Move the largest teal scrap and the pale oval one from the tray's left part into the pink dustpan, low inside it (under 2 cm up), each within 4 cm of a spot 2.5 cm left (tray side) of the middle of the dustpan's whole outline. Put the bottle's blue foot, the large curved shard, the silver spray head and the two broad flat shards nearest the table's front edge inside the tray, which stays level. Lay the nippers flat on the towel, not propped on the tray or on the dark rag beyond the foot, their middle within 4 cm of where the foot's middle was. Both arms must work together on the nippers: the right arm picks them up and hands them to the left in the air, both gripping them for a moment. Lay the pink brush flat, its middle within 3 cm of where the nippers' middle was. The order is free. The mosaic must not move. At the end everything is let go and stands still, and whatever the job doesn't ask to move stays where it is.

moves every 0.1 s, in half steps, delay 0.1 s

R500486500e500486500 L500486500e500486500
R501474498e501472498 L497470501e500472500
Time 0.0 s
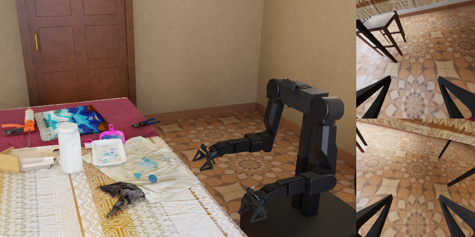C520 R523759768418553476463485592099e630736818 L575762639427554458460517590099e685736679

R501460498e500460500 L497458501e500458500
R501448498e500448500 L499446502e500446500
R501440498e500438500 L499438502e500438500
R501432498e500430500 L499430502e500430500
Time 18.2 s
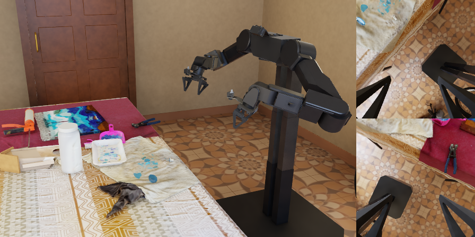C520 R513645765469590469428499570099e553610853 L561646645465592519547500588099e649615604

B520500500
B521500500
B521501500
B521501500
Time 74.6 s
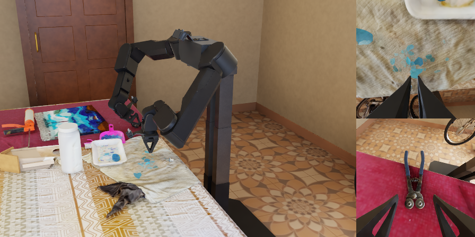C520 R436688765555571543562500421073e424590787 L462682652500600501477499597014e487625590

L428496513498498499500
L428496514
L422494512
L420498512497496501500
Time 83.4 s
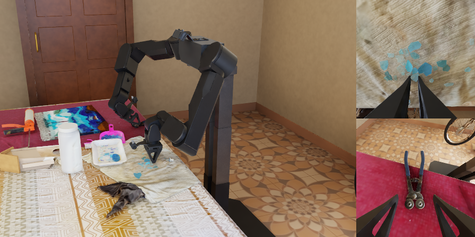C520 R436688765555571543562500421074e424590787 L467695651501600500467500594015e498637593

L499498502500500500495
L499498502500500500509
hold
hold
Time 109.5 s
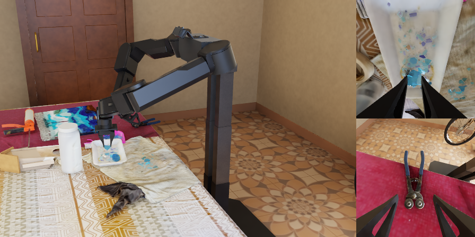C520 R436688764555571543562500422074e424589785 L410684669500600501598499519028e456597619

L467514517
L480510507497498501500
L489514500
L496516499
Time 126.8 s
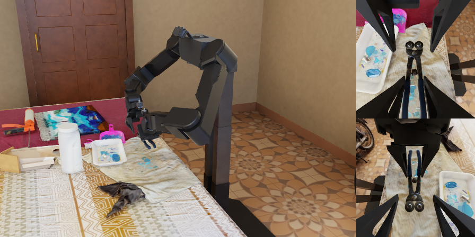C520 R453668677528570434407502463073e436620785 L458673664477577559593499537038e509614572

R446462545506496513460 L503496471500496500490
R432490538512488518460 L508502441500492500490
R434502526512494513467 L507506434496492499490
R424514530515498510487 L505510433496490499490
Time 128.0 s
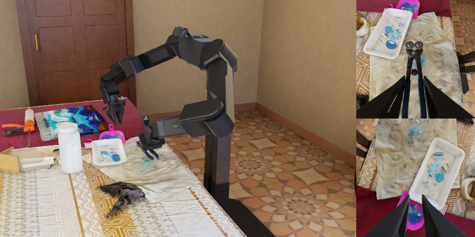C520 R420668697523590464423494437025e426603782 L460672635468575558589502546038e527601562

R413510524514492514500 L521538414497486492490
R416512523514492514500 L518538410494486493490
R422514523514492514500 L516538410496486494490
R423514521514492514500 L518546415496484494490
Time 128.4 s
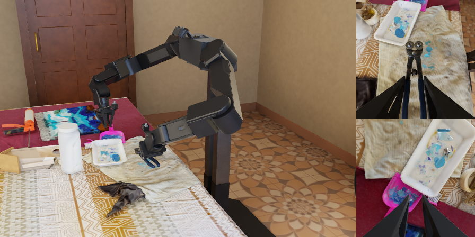C520 R406673703516596477431494428025e422601776 L462675621465575556586502551038e533598561

R427516521515490512500e474464462 L518556417494484493490
R430518520513490511500e470450456 L522558423497486492490
R432530531519488516500 L520558439497488492490
R448540529517490511500 L519558458497492492490
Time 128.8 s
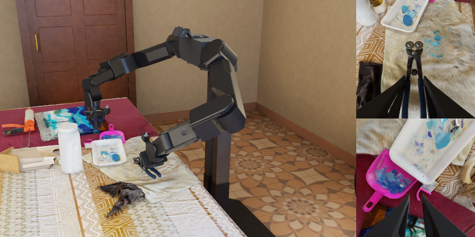C520 R390678707506599489440495420025e418597768 L462683609460575553582503557038e535598560

R463542522514490508500 L520554476497494492490
R463528518513494510500 L516548487498496493490
R473522515509498506500 L515540500500498494490
R481520510505500504500e494492478 L516534498500498494490
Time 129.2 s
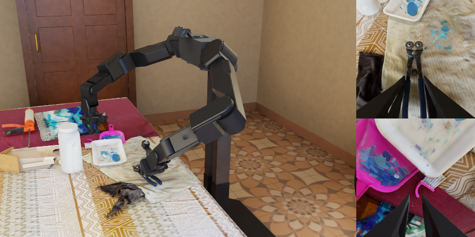C520 R385686710503600496446498416025e415595761 L462687605459575552581503559038e535599561

R487520510505500504500 L519532497500498494490
R488514508 L517532496499498491490
R487510506 L518530498499500491490
R491514507504500501500 L515528500500500494490e502516505
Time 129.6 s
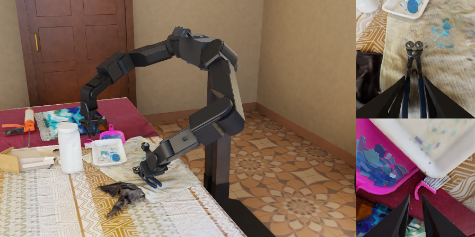C520 R384689710501600497447498415025e415595758 L462689605460576552581503559038e534600561

R494516509 L516526498e504516506
R495518507504500501500 L512526496500496496490
R497514507 L508518497
R501512509 L506516496500496496531
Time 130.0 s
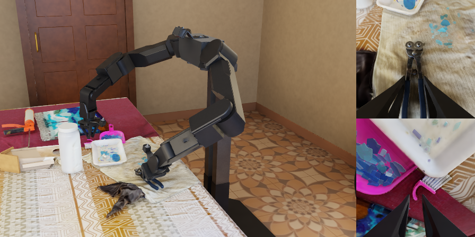C520 R382691710500600499448498415025e415596757 L464691606461576552581502558038e534602562

R503510510 L510516497500498496531
R503510510 L510516497500498496527
R503510510 L512518498500498494508
R503510510 L512518498
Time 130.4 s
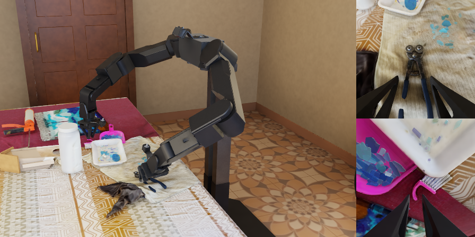C520 R382691710500600499448499415025e415596756 L464691606461576552581502559067e534602562

R503508508 L508512497
R503502503 L506504500
L504502500
hold
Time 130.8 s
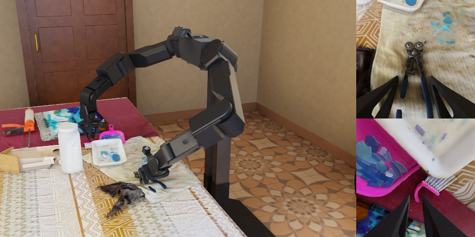C520 R382692711500600499447500415025e415596756 L464693605461577551580501559067e535602562

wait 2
R500502500 L504468495
R497506501 L508440490
R497506501 L508426486
R499506504 L501412477497500507500
R499506502 L495408479499502508500
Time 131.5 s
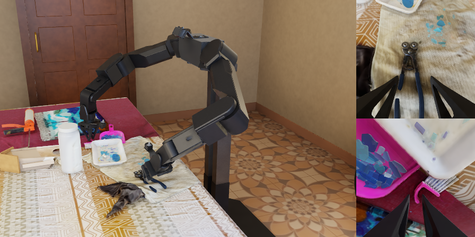C520 R382693711500600499447499415025e415597756 L468685604464577552580497560067e538598560

R501506503 L498414482497502507500
R501502503 L495442485497500507500
R499502502 L497448490500502506500
R497502503 L497448490
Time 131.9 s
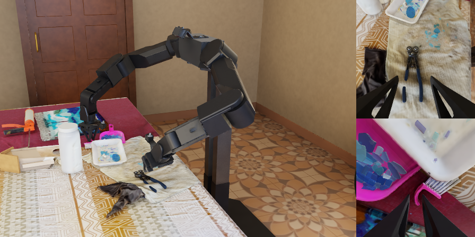C520 R382694711500600499447499415025e415598755 L469677602464577553580497559067e543591559

R499504504 L494444483495500507500
L496450483495500507500
L497456490498502506500
R500500500 L495458491498502506500
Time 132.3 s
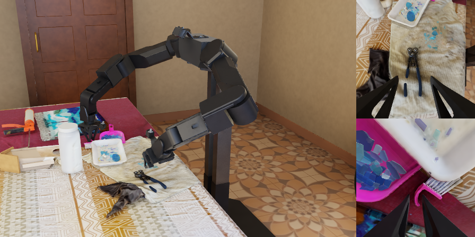C520 R382695711500600499447499415025e415598755 L470672601464577552580498560067e544589558

L493460491498500506500
R500500500 L495460491498500506500
R499500502 L497460490498502506500
R499500502 L495464490498500506500
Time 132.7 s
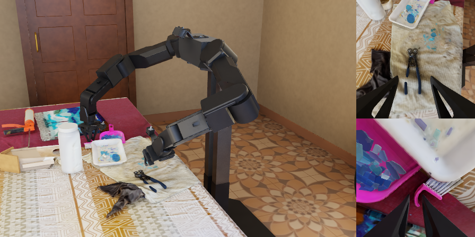C520 R382695711500600499447499415025e415598755 L470669600464577552580497559067e546587558

R500500500500500500495 L493470491498500506500
R500500500500500500495 L493474495498502506500
R500498500500500500495 L491474494498500506500
R500498500500500500495 L491474494496500505500
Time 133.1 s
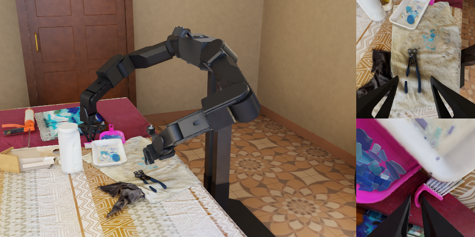C520 R382696712500600499447500415021e415598755 L471668600464577553580497559067e546586558

R502498501500500500495 L493474495498500506500
R500498500500500500495 L495480496
R501498498500500500495 L500492496
R500496500500500500495 L498494499
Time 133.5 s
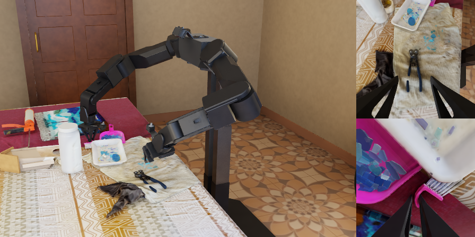C520 R382696712500600499447500415012e415598755 L470666599463577552580499559067e547585558

R500496500500500500495 L498494499
R500496500500500500495 L500496500
R500496500500500500495
R500496500500500500495
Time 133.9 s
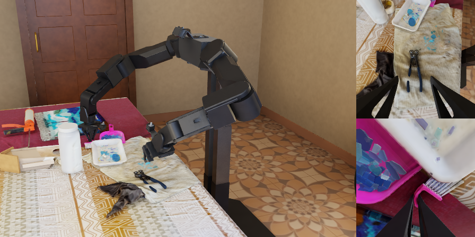C520 R382696712500600499447500415009e415598755 L470666599462577552580500559067e547585558

R501496498500500500495
R501496498500500500507
hold
hold
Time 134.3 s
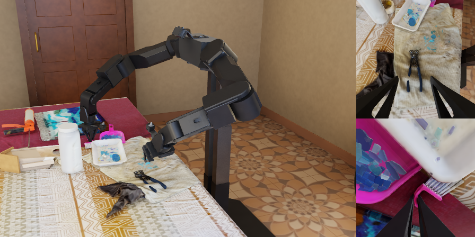C520 R382696712500600499447500415009e415598755 L470665599462577552580500559067e547585558

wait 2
R500494515
R498490533
R499486547
R493482566
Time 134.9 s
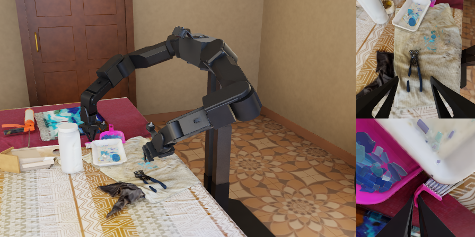C520 R383696714501600499448500415009e415597757 L470665599462577552580500560067e547585558

R495452552
R498420527
R511418521496500505500
R525436534494500504500
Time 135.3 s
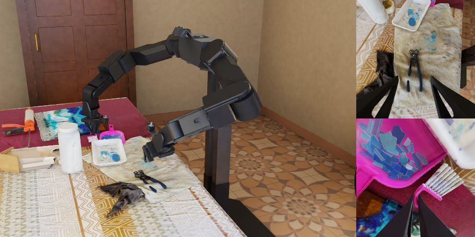C520 R384688721501600501447502415009e416593765 L470665599462577552580500560067e547585558

R547456555
R533472543
R537480536
R549484545
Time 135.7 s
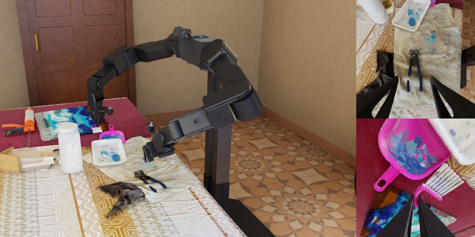C520 R390681728500600500447500415009e420589778 L470665599462577552580500560067e547585558

R559484564
R540488550
R541488542
R549488545
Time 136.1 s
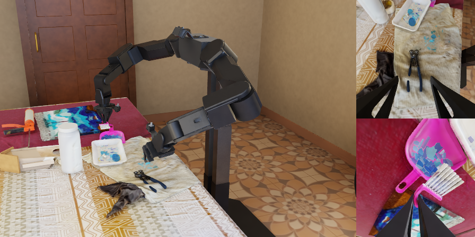C520 R399679736500600500447500415009e426588789 L470665599462577552580500559067e547585558

R559488564
R542492551
R542492540498502499500
R549492545
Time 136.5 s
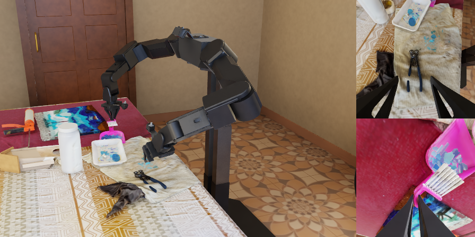C520 R407679744500600499447499415009e432586798 L470665599462577552580500559067e547585558

R562492565
R542494551
R543496545
R551500550500502500500
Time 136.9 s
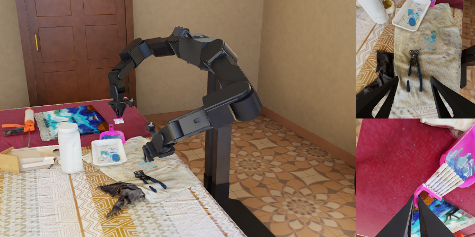C520 R415678752500600499446499416009e437584805 L470665599462577552580500559067e547585558

R567500571
R550500554
R545500544
R551502546
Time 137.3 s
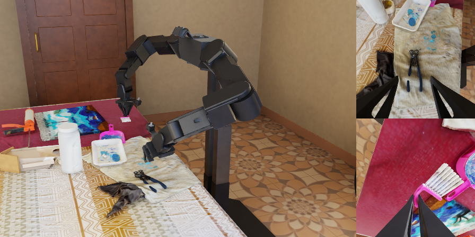C520 R423679760498600498446498416009e445580812 L470665599462577552580500559067e547585558

R567504569
R552502555
R549504545
R552510544
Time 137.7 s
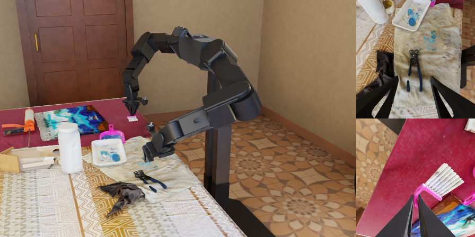C520 R431681769499600499446499416009e450578816 L470665599462577552580500559067e547585558

R569514566
R550508552503504497500
R540514540
R533520530
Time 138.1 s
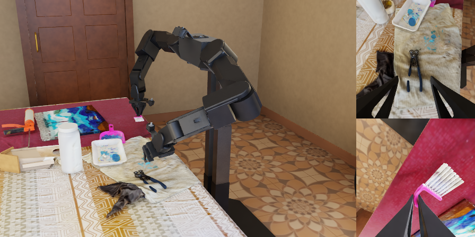C520 R439685776499600498445498416009e454576819 L470665599462577552580500559067e547585558

R541524544506502496500
R529518546507504498500
R517514543506504500500
R511506539504504500500
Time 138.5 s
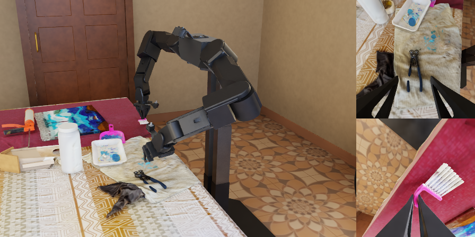C520 R445690779500600497446498416009e454577819 L470665599462577552580500559067e547585558

R505506532504504500500
R500508528506504502500
R501512526506502500500
R503514520
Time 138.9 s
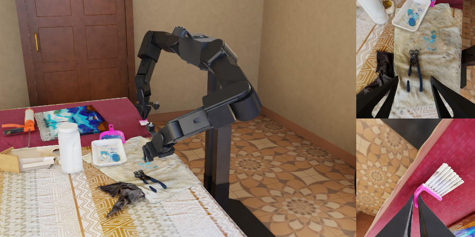C520 R446692781500600498445498416009e454577819 L470665599462577552580500559067e547585558

R500516515
R503518508
R503512508
R500506511502502501514
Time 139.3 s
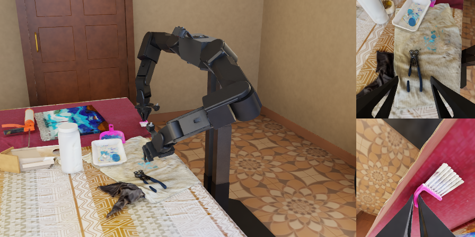C520 R446694783500600499445499417009e453579818 L470665599462577552580500559067e547585558

R500502511502502501513
R502502512503500499508
R503502510
R501500509
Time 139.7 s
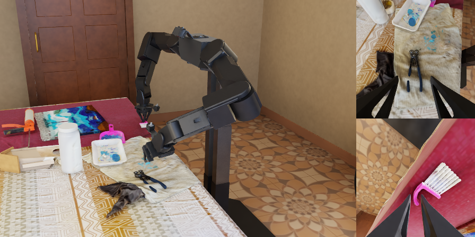C520 R446695783499600499444499417021e453579818 L470665599462577552580500559067e547585558

R502500507
hold
R500498504
hold
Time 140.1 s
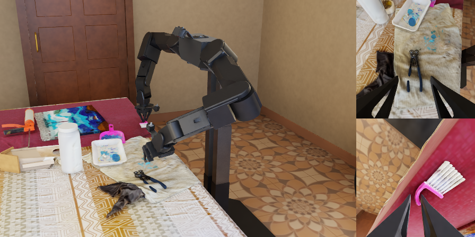C520 R446695784499600500444499417021e453579818 L470665599462577552580500559067e547585558

hold
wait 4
R500460500
R500424500
R489394489496502505500
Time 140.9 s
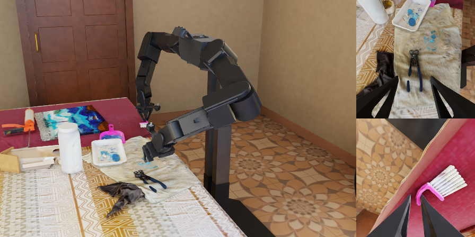C520 R448693785503600502445503417021e454577819 L470665599462577552580500559067e547585558

R482388486494502509500
R488394480493500506500
R490394481493500506500
R488430482493500506500
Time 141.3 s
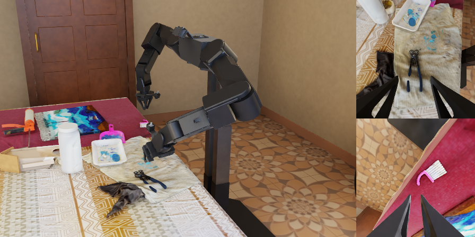C520 R448674786502600502444503417021e463566824 L470665599462577552580500559067e547585558

R491466486495498507500
R495486490
R496486488
R495486490
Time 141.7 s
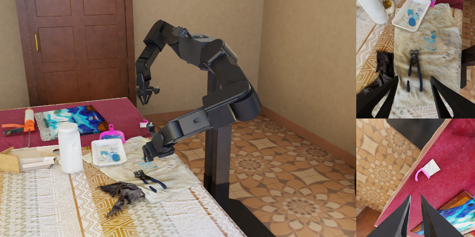C520 R447669785501600501444501417021e467562825 L470665599462577552580500559067e547585558

R495488490
R494488493
R496490499
R496492500
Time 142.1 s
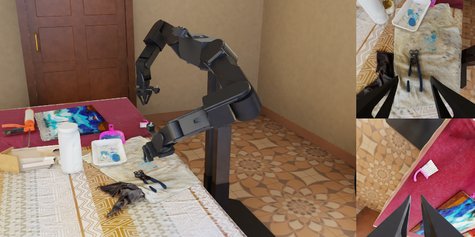C520 R447668784500600500445500416021e468562825 L470665599462577552580500559067e547585558

R499496502
hold
hold
hold
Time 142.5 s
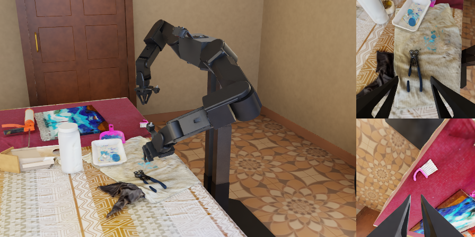C520 R447668784500600500445500417021e468562825 L470665599462577552580500559067e547585558

hold
hold
hold
hold
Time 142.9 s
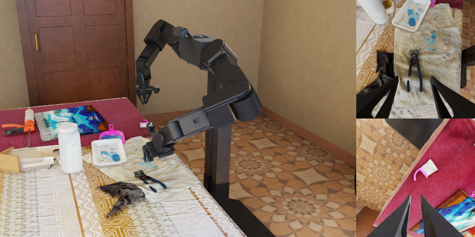C520 R447668784500600500445500417021e468562825 L470665599462577552580500559067e547585558

hold
hold
hold
hold
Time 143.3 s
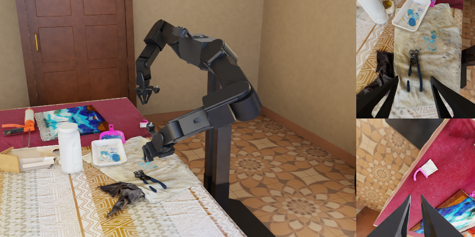C520 R447668784500600500445500417021e468562825 L470665599462577552580500559067e547585558

done
